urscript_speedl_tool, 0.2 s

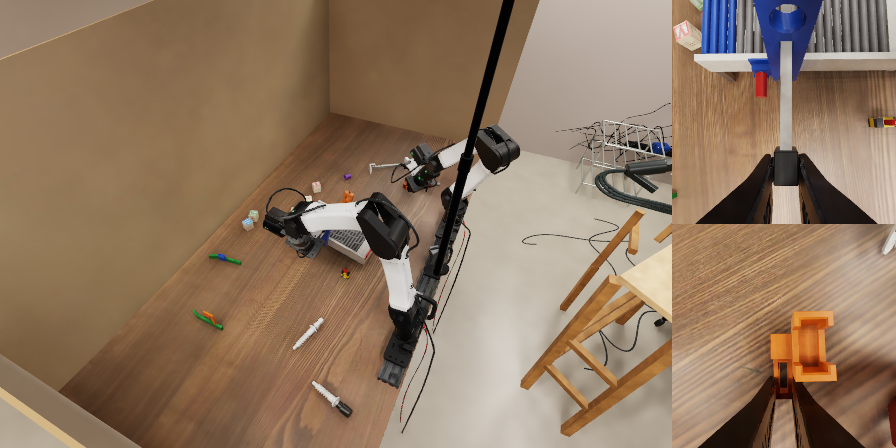R 299 1026 1195, -24 87 43, 87 -1 49, 13. L -83 925 797, 11 86 50, 85 18 -49, 16. Camera 1046, 0 72 70, 100 0 0

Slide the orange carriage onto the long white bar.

speedl(in_tool([0.000, 0.000, 0.000, 0.00, -0.02, 0.00]), a=5) # right
rq_move(255) # right
speedl(in_tool([0.000, 0.000, 0.000, 0.00, 0.00, 0.00]), a=5) # left
rq_move(255) # left
